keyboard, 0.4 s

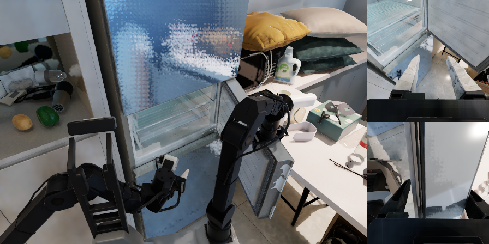R 313 695 714, 16 95 29, 96 -22 20, 86. L -14 711 603, 38 27 89, 92 1 -39, 52. Camera 709, 0 63 77, 100 0 0

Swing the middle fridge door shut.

R> d5 q1
